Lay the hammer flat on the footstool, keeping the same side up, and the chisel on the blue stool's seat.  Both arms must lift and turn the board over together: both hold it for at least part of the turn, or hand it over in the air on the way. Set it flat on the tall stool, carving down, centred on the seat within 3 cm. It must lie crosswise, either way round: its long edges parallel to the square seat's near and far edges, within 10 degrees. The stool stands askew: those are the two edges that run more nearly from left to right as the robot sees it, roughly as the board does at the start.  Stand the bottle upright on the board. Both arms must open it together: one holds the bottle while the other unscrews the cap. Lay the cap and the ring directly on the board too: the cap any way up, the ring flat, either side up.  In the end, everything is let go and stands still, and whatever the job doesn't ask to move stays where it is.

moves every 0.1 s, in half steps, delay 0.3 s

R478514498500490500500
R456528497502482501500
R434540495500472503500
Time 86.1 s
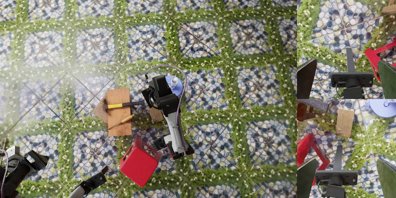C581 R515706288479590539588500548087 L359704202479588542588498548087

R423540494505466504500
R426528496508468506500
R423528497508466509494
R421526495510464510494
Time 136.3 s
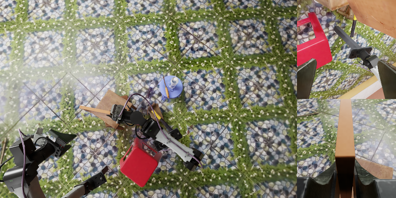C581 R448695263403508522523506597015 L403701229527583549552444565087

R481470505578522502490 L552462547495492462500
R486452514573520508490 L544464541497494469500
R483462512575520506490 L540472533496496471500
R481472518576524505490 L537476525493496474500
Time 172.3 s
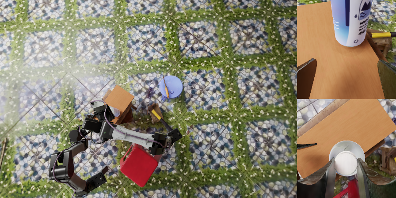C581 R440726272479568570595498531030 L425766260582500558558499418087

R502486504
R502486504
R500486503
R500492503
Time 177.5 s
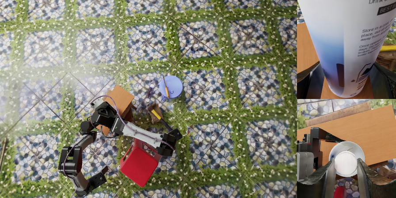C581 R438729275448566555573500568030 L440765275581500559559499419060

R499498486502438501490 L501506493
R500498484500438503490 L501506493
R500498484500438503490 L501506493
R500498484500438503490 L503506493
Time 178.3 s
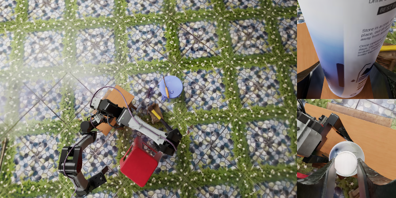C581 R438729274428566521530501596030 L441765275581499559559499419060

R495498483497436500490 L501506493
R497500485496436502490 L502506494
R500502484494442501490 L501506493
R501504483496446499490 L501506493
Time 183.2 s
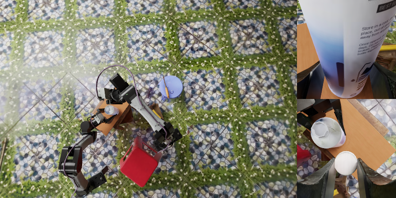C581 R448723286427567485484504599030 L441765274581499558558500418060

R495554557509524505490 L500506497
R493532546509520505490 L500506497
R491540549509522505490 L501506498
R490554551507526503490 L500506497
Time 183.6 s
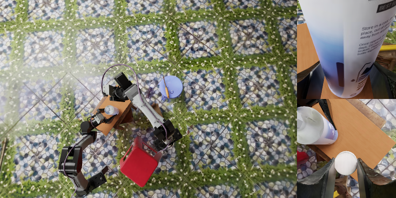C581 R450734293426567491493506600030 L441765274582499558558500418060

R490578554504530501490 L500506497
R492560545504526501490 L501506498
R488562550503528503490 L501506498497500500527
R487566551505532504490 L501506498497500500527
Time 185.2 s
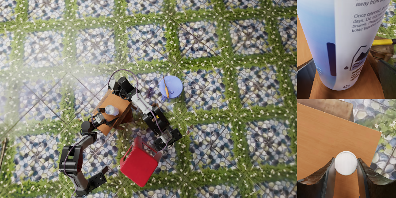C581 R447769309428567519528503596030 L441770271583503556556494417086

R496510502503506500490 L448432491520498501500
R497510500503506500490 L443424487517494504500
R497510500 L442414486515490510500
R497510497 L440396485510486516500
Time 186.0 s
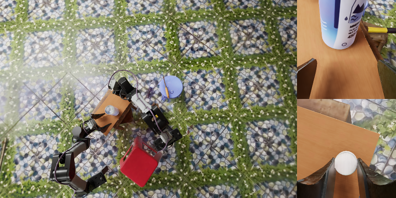C581 R446770310428566521529502596030 L427766260580510560560490421086

R497512497 L451454494492478522500
R497512497 L452446499498478522500
R497512497 L458448504503482518500
R497512497 L461450510506484518500
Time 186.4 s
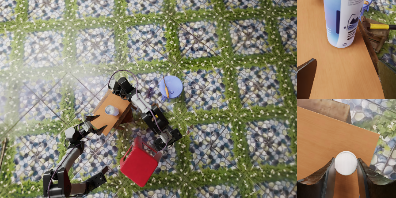C581 R446770310428566521529502596030 L423759257577518562564491423086

R497512497 L464448512509484518500
R498510499 L465438518512484517500
R500508500 L465428521516486518500
R500504503 L464426522517486517500
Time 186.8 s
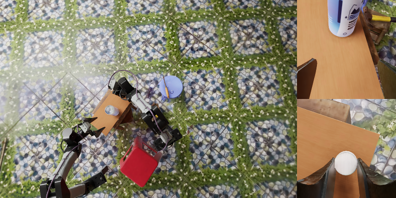C581 R446771310428566522530502595030 L419759253573528563568488427086

L463424524517486517500
L466424529521488515500
L471424533523490513500
R503504500 L474428535526490513500
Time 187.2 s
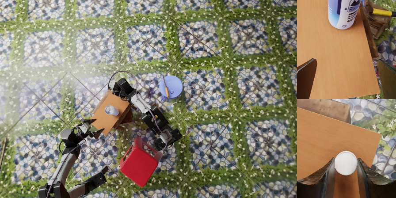C581 R446771310428566523531501595030 L418758251570532563569487429086

L475428537526490513500
L474426538526490513500
L475424537527492511500
L477424538527492511500
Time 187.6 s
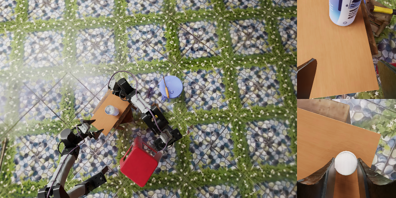C581 R446772310428566523531501595030 L417758250569534563570487430086

L477422538527492511500
L477422538527492511500
L477422538527492511500
L477422538528492513500
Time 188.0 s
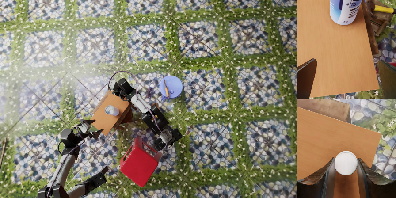C581 R446772310428566523531501595030 L417758250569535564571486431086

L477422538528492513500
L481430533525494510500
L481446526519494508500
L484452523518494507500
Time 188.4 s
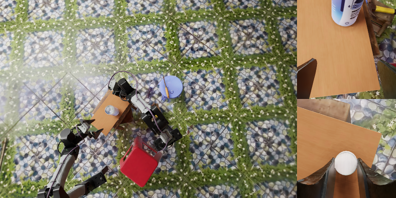C581 R446772310428566523531501595030 L416755252568534565572490431086

L484454523518494507500
L484454523518494507500
L484454523518494507500
L484454523518494507500
L484452523518494507500
L487454523518496507500
L490462518513498506500
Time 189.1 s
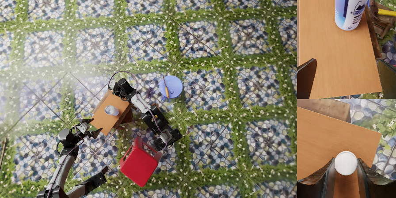C581 R446772310428566523531501595030 L416755252567533566572491431086

L494476513510498503500
L494482511507498503500
L495482509507498503500
L495482509507498503500
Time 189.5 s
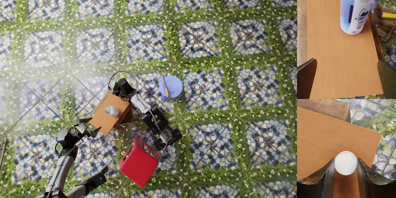C581 R446772310428566523531501595030 L415751254566532568573495432086

R500504500 L495482509507498503500
R500508500 L495482509507498503500
R500512500 L495482509509500502500
R498516499 L497482507509500502500
R499516502 L497482507509500502500
R499514502 L499482507509500502500
R497512503 L499482507509500502500
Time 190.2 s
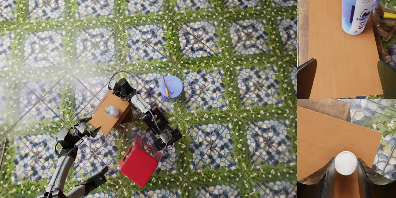C581 R446773310428566523531501595030 L414751254565532569573495432086

R499512502 L499482507509500502500
R499514502 L499482507509500502500
R499514502 L499484507506500502500
R500518500 L498486506506500502500
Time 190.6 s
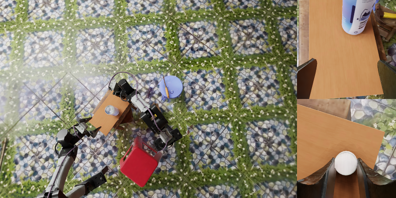C581 R446775310428566523531501595030 L414751254565532569573496432086

R501522498 L498490506
R500500500500500500490 L499492504
R500500500 L499492504
L499492504
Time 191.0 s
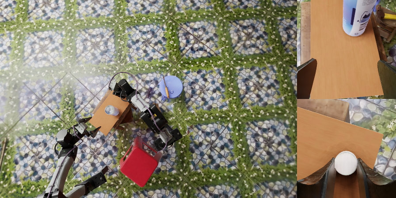C581 R446776311427565524531500595030 L414750254565531569573497432086

L499492504
R501498498498500499514 L499492504
R501494498 L499494504
R501488498498500499506 L499496504
R501484498498500499494
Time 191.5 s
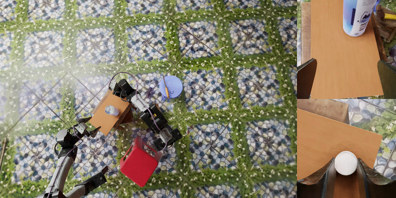C581 R445776311427564524531500595030 L414750254565531569573497432086

R501476498498500499510
R501466498500500500514
R512458502498500496509
R522448505499498494500
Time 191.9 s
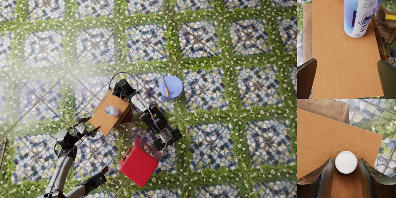C581 R445776311427564524531500595039 L414749255565531570573498432086

R548448511497496487500
R571446517498494483500
R569446520500494484500
R573450518500490484500
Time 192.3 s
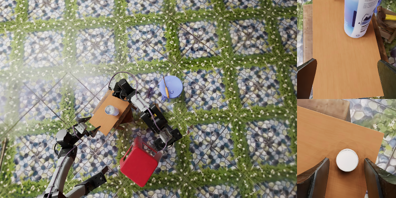C581 R447776310429567522531502595050 L414749255565530570573498432086

R572456512500486484500
R581462514498486483500
R562460509499488489500
R561464508499486489500
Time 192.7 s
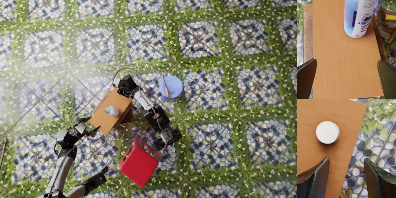C581 R458775314437575520532501595050 L414749255565530570573498432086

R563470505499484486500
R576474508497484485500
R561474508497488487500
R564490503496488489500
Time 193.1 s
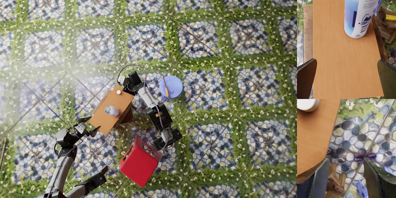C581 R471775317444581517529500596050 L414749255565530570573499432086

R565504499496488486500
R578516502494488485500
R562514499493492487500
R564526498493492487500
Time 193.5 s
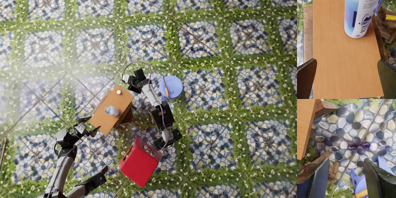C581 R481775319448584515526499597050 L414749255565530570573499432086

R565532496493492487500
R575540496493492487500
R565534493492494488500
R567540487490492487500
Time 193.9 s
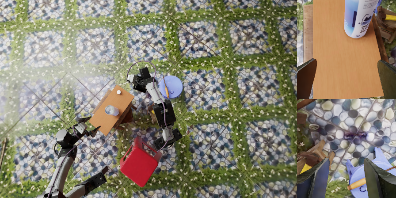C581 R490778322452587514524498597050 L414749255565530570573499432086

R568544483490490487500
R579554482489490486500
R566544479489494488500
R568544480489494488505
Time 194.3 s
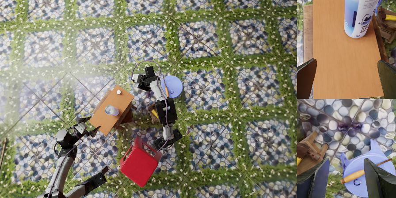C581 R499782324456589514524496597050 L414749255565530570573499432086

R565542483489492488505
R575550486489492488500
R563540486490494490500
R563538489490492490500
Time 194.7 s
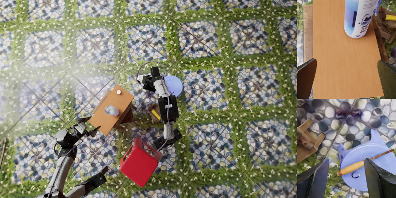C581 R510790325461591512522497597054 L414749255565530570573499432086

R563536492493490489500
R575546494492490488500
R562532496493494489500
R563530502495494491500
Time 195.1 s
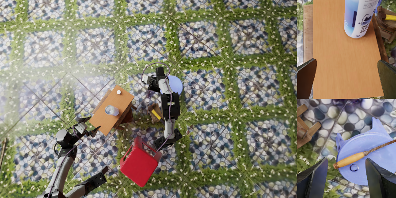C581 R519796325465593510522498597054 L414749255565530570573499432086

R562528509498492490500
R571534514498490490500
R561526508498492490500
R562528506498492490500
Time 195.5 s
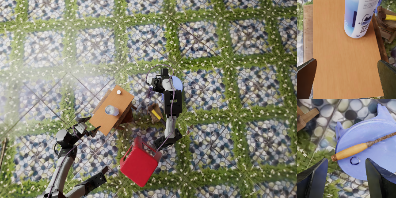C581 R529803324470595506521500598054 L414749255565530570573499432086

R562528509496492489500
R572538512496492489500
R561528508495494491500
R561530501495494491500
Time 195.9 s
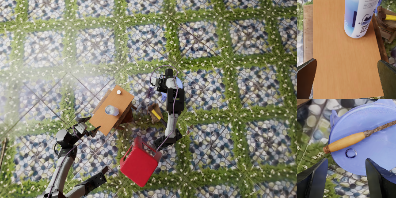C581 R539810325475597505520500598054 L414749255565530570573499432086

R556530504495492491500
R555532506496492492500
R548526501495494493500
R537524499495494493500
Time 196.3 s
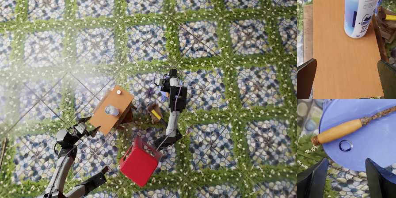C581 R549816327479598504519500598054 L414749255565530570573499432086

R527522501495494496500
R520522504497494497500
R520520498497494497500
R518516497497496497500
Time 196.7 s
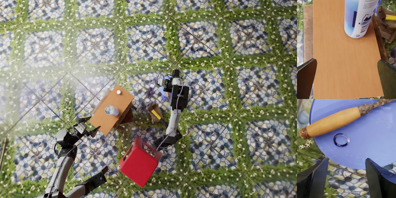C581 R554821327482598503519500598054 L414749255565530570573499432086

R514508499
R510510498
R507512498
R507514498
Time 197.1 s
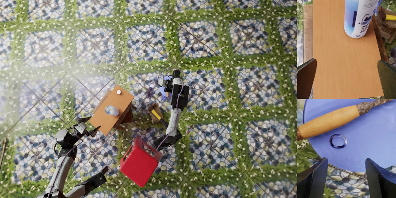C581 R556825327483599503517500598054 L414749255565530570573499432086

R508514496494498501500
R507508495494498501500
R507502498
R505498497
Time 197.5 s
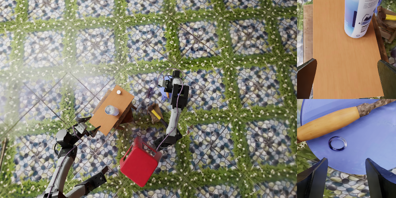C581 R557827328483599504517499598054 L414749255565530570573498432086

R507498495
R506498492494498501500
R506498492494498501500
R506498492494498501500
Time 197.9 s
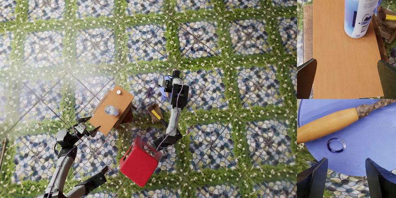C581 R557828328483599504517499598054 L414749255565530570573498432086

R506498492494498501500
R506498492494498501500
R505500491494498501500
R500500487493498499500
R497502485492498501500
R497502485493498502500
R497502487494498501500
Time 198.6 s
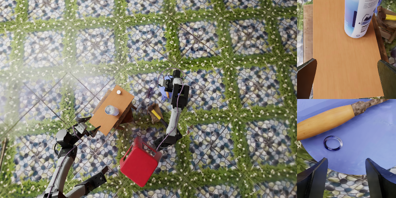C581 R558827329484599505517498599054 L414749255565530570573498432086

R497500487
R497500487
R496500486494500501500
R496500486494500501500
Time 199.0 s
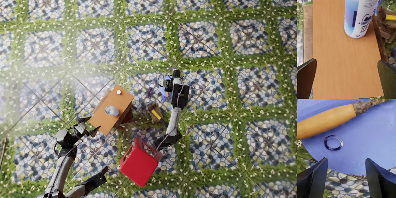C581 R558827329484599504516499599054 L414749255565530570574498432086

R496500486494500501500
R496500486494500501500
R496500486494500501500
R496500486
R496500489
R496500492
R498500493
R497500495
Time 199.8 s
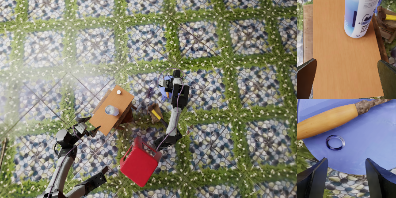C581 R558827328484599503516500599054 L414749255565530570574498432086

R497500495
R498500496
R498500496
R496504492497494500500
R498506490499488502500
R499512486499482502500
R498516480497478500500
R498518477497478500500
R499520476497478500500
